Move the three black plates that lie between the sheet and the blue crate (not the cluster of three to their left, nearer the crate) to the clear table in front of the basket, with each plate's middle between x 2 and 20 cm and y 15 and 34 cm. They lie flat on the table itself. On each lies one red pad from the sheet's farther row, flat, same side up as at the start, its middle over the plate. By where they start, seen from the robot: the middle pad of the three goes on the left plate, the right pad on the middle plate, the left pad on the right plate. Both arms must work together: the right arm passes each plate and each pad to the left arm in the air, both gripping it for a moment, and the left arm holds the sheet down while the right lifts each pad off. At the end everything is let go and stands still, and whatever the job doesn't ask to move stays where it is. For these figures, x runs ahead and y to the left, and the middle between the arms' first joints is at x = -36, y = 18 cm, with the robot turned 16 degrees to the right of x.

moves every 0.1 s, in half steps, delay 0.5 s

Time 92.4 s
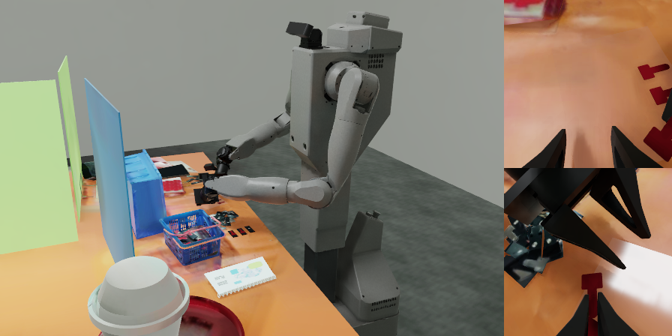C520 R457710734484562423412527540007e543658850 L445713728475561576596505528037e564676660

R482492508501482504500 L485482518506508506500
R487494506501482504500 L484480522508508507500
R478490507501486504500 L483478517505506508500
R482488504499490504500 L482480508504504508500
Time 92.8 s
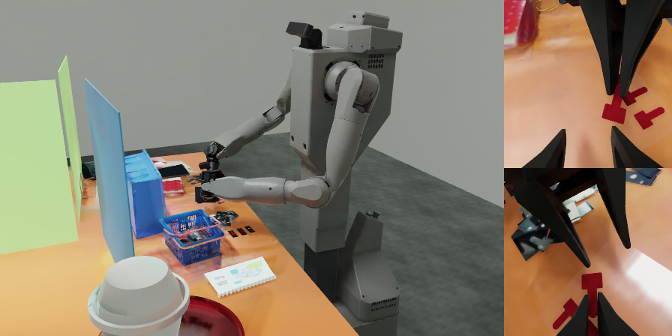C520 R451709739501562422405526519007e531652852 L450711729487554583599504513037e562674659

R482492504499488504500 L482482508504502506500
R487494506499484504500 L479482510502500505500
R483494506501484504500 L481482512502500507500
R484490503501490504500 L480480508502500507500
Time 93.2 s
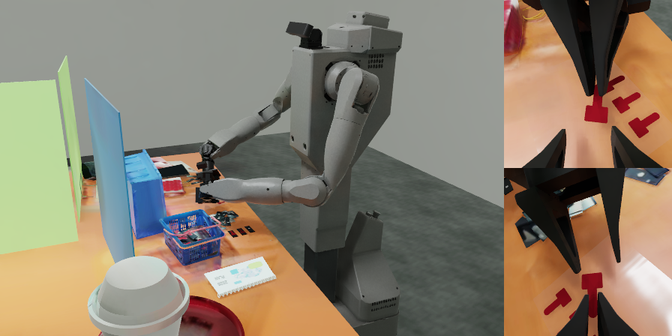C520 R451709740511562422404526507007e525650852 L451712733492551586600504506037e560674661

R485490501 L478478501502498507500
R492492499 L478478496502498507500
R496496499 L478478496502498507500
R496496499 L478480496502498507500
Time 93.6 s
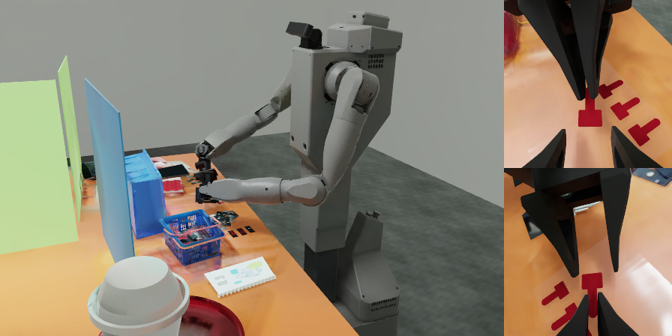C520 R450709741518562423403526498007e522649850 L451712735494550586600504504037e559674662

R496496499 L480480497502498507500
R498496499 L486484497
L492490499
L496496499
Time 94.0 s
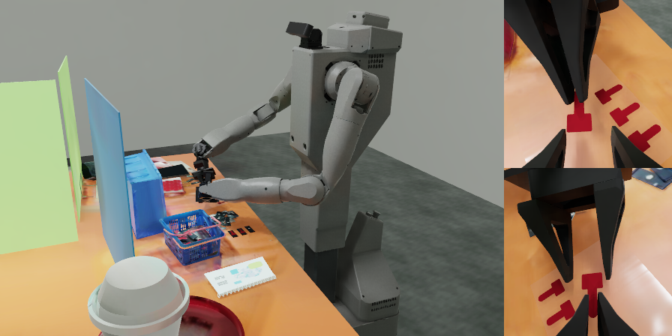C520 R449708741519562424403525497007e520649850 L451712736495550587600504504037e558674662

hold
hold
L499498504500498500500
L497498508500494500500
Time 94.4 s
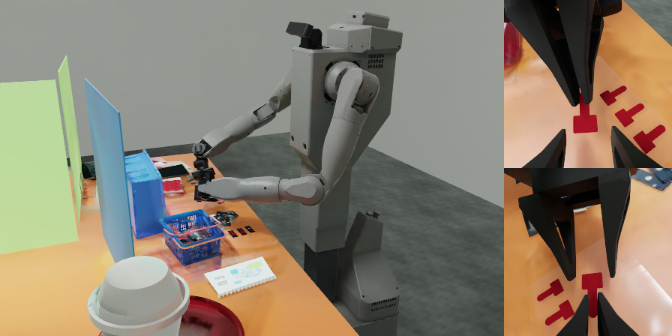C520 R448708741518562424403524496007e520649850 L450711736494550587600506504037e558673662

L500500511501492498500
L503500514501494498500
L504502508501496498476
L507506505501498498476
L504506501500500500488
L501506498
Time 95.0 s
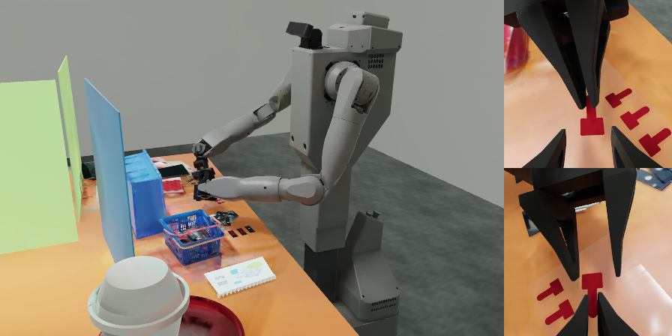C520 R448708741518562424403524496007e520649850 L447709737490549586599507507037e558674663

L501504498
L501504498
L499504497498498499506
hold
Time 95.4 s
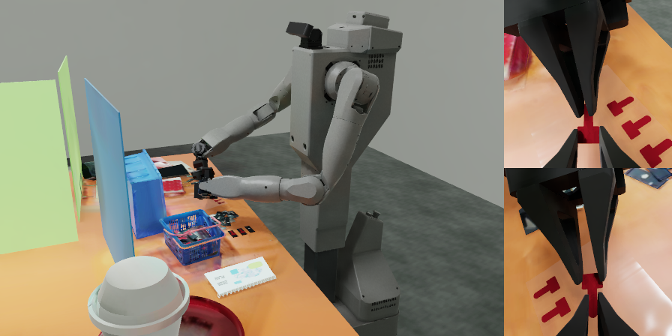C520 R447709742518563424403524497007e520649850 L448709738490549587599507508018e559674663

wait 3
R500500500498500499521
R501500503498500499521
R499498504500500500513 L507496488
R495498507 L513494475
R494494511 L525492456500498500500
R495492513 L536496436499496497500
R497494508 L530502453
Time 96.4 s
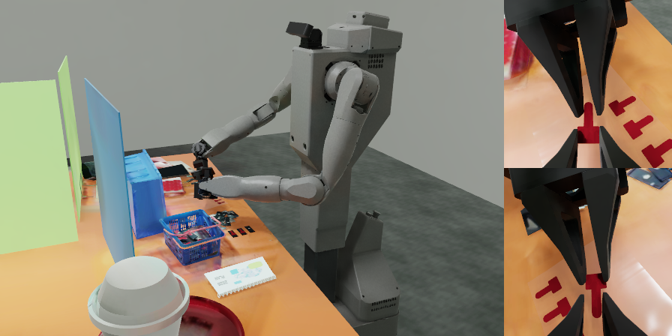C520 R448708741519562424403524496026e520649850 L447709738488550586599508509018e559674663

R499494508 L533504457499496497500
R498492510 L539496450500494500500
R500490513 L547494453500494500500
R497490514 L548500449499492497500
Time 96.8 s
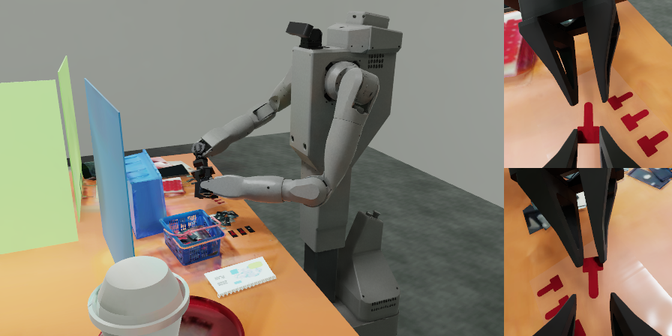C520 R448708743519562424403524496027e519648850 L450706732486549586599509511018e563675660

R498490512 L552506440499492497500
R498492510 L549504441499492497500
R500494511 L550504446499494497500
R498496510 L551502446499494497500
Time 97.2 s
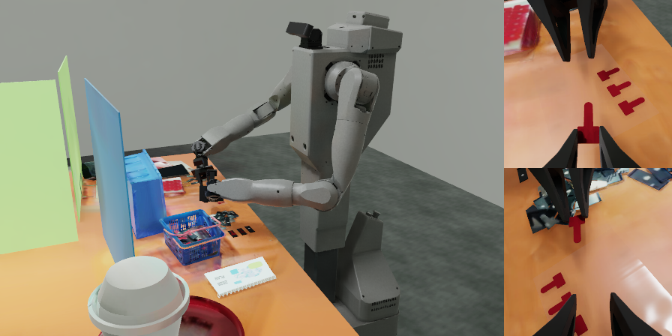C520 R448706744519562424403524496027e520647852 L456706722483550585598509515018e572676653

R499498508 L549502452501494498500
R499498504 L553504449499492497500
L553506447498492499500
L554506452498494499500
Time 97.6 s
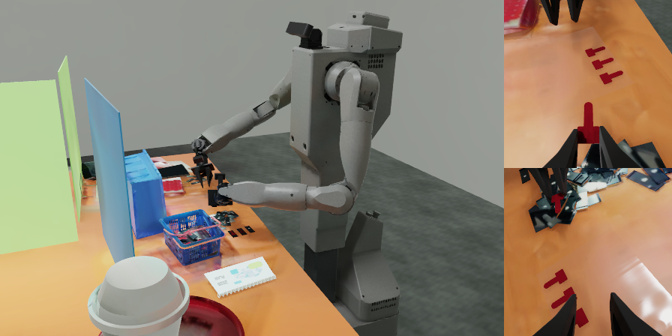C520 R448704746519562424403524496027e520645853 L465707710478552582597507521018e584676646

L555508450499494497500
L556508450499494497500
L553508453501494498500
L553512453501494498500
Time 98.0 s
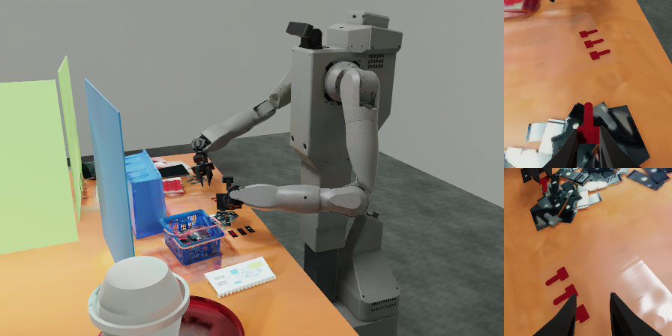C520 R448704746519562424403524496027e520645854 L473707700473553580596508527018e595675640

L556514452499492497500
L555514454499494497500
L551518459499494497500
L542520466
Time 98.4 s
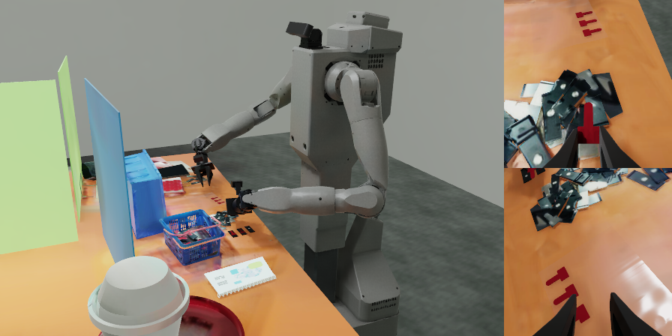C520 R448704747519562424403524496027e520645854 L482708689469554578594507533018e607673635

L537518475500496500500
L529514479
L525512484501498498500
L515506493
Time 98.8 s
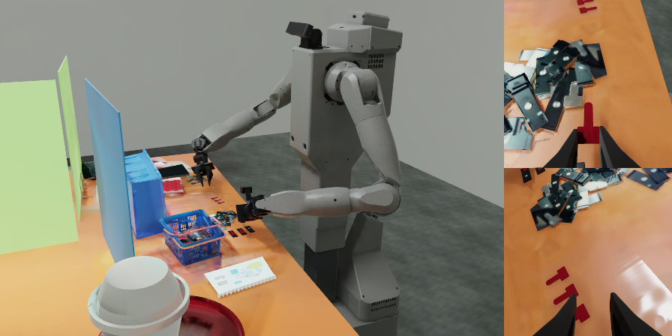C520 R448704747519562424403524496027e520645854 L491711679464556575592507539018e618669631

L510506497
L507510498
L508512496
L508514495502498501500
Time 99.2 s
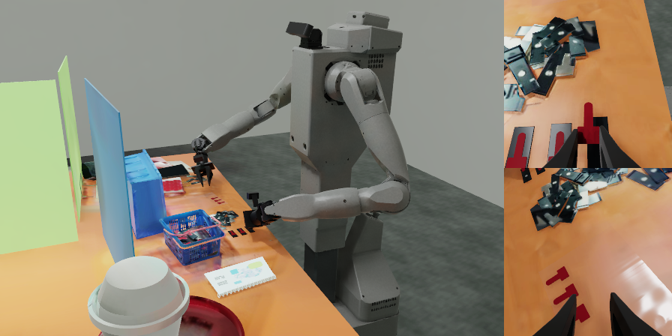C520 R448704747519562424403524496027e520645854 L497714674462557573591507541018e624667629

L508514495
L510514497
L507510498
L504504501
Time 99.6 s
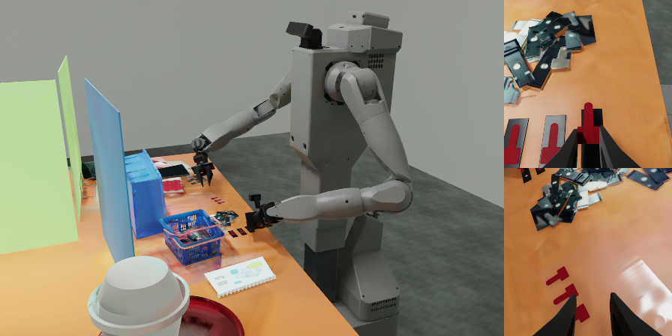C520 R448704747519562424403524496027e520645854 L498716673462556573591507541018e626667629

L503500503
hold
hold
hold
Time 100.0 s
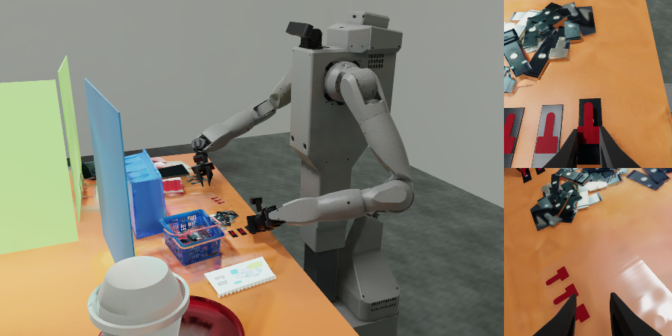C520 R448704747519562424403524496027e520645854 L499718672461556573590508542018e627667629

hold
L502498501501500498514
L502496501500500500512
L500490500500500500507
L500486500
L499474497
L501466496
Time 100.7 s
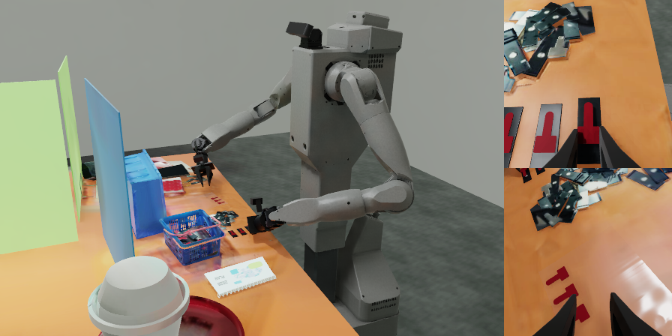C520 R448704747519562424403524496027e520645854 L499718672461556573590508542022e627667629

L506448489
L510434484
L511438481
L512450479
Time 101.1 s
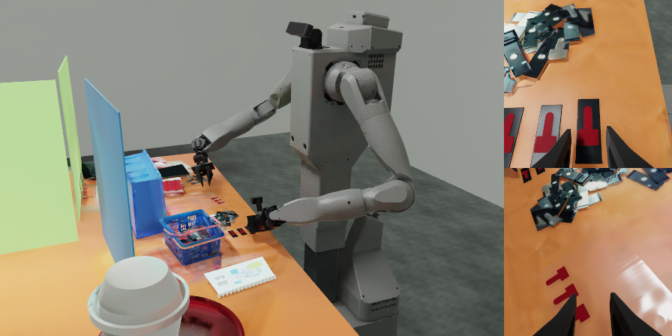C520 R448704747519562424403524496027e520645854 L499716672461556573590507543029e628666628

L510476489
L507494498
L503502503
L503502503
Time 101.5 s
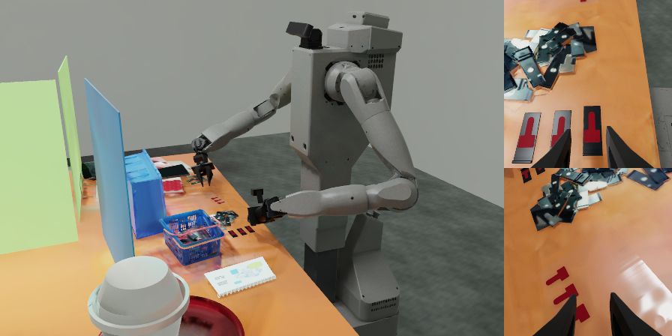C520 R448704747519562424403524496027e520645854 L500704668460555573590508543029e629663625

hold
hold
hold
hold
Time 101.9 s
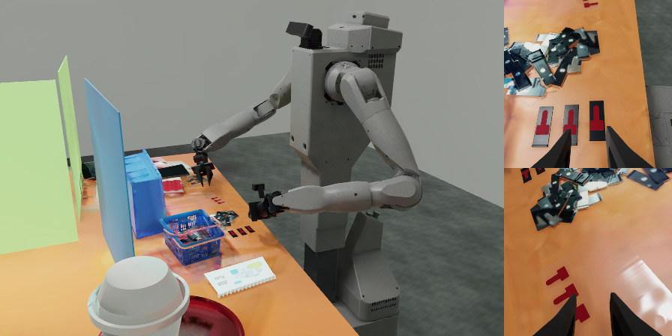C520 R448704747519562424403524496027e520645854 L501701666460556573590508543029e631661622

hold
hold
hold
hold
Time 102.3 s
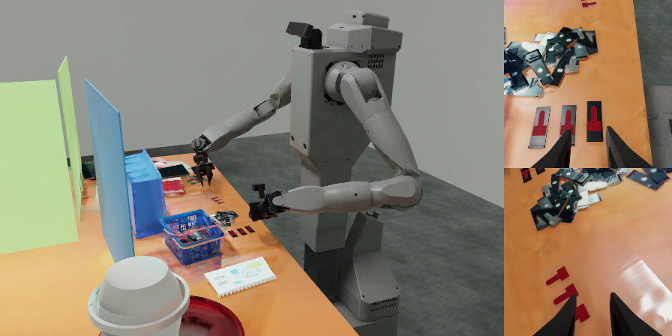C520 R448704747519562424403524496027e520645854 L501701666460556573590508543029e631661623

hold
hold
hold
hold
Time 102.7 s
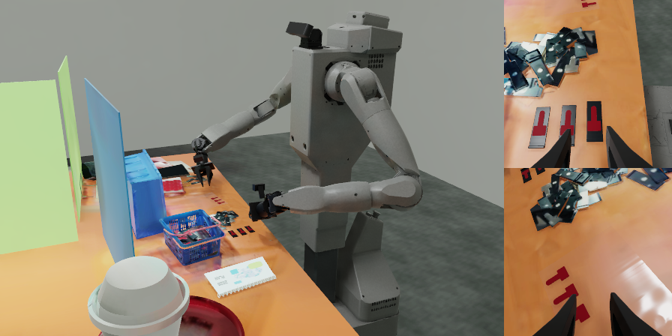C520 R448704747519562424403524496027e520645854 L501701666461556573590508543029e631661623

hold
hold
hold
hold
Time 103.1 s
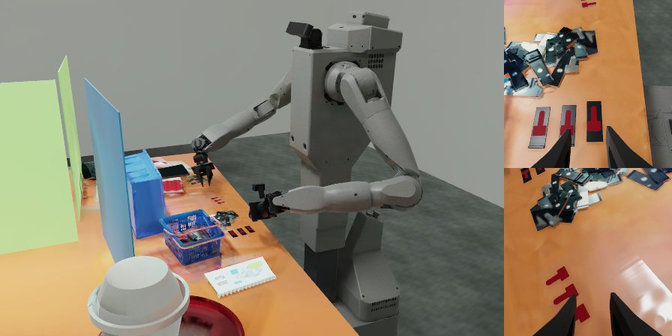C520 R448704747519562424403524496027e520645854 L501701666461556573590508543029e631661623

done
